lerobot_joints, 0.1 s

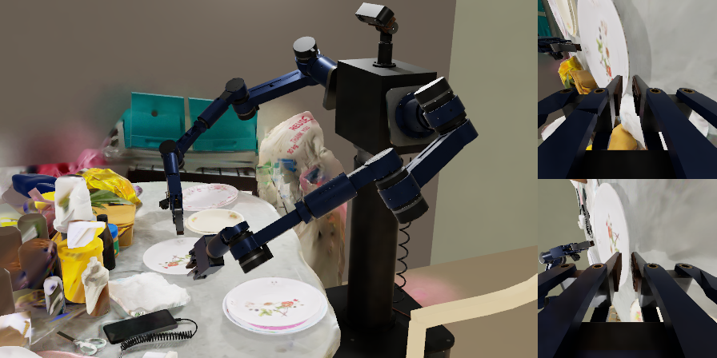R joints 154 -70 36 -7 50 -16, 593 -68 46, 9 84 -54, -7 -53 -84, 12. L joints 26 55 -43 14 -52 20, 622 213 50, 16 -75 -65, 1 66 -75, 13. Camera 935 1678 851, -32 -88 -34, -94 34 0
{"right_j1.pos": 154.5, "right_j2.pos": -70.3, "right_j3.pos": 36.0, "right_j4.pos": -7.4, "right_j5.pos": 49.7, "right_j6.pos": -16.3, "right_grip.pos": 16, "left_j1.pos": 26.2, "left_j2.pos": 54.6, "left_j3.pos": -42.7, "left_j4.pos": 13.5, "left_j5.pos": -51.7, "left_j6.pos": 20.5, "left_grip.pos": 17}

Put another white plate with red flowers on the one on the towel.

{"right_j1.pos": 154.5, "right_j2.pos": -70.3, "right_j3.pos": 36.0, "right_j4.pos": -7.4, "right_j5.pos": 49.6, "right_j6.pos": -16.3, "right_grip.pos": 17, "left_j1.pos": 26.2, "left_j2.pos": 54.8, "left_j3.pos": -42.3, "left_j4.pos": 13.6, "left_j5.pos": -52.0, "left_j6.pos": 20.5, "left_grip.pos": 18}
